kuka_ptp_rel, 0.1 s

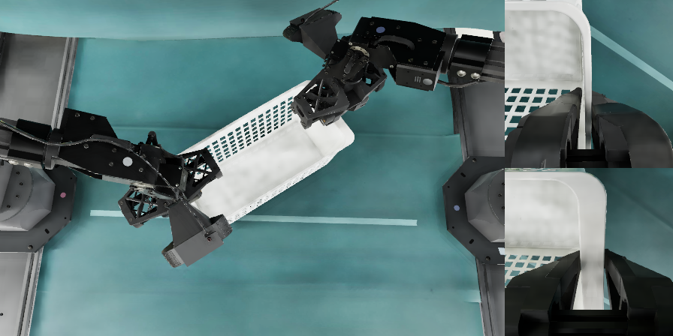R joints -23 3 15 5 69 32, 135 -120 149, -6 7 -100, 53 -84 -9, 17. L joints -5 -2 23 4 67 50, -12 126 141, 5 -4 -100, -55 83 -6, 2. Camera -160 3 805, 29 1 -96, 2 -100 -1

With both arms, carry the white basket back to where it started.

R: PTP_REL {A1 0.00, A2 0.02, A3 0.02, A4 0.00, A5 -0.05, A6 0.00}
R: GRIP(0.0)
L: PTP_REL {A1 0.00, A2 0.00, A3 0.08, A4 0.00, A5 -0.08, A6 -0.01}
L: GRIP(0.0)
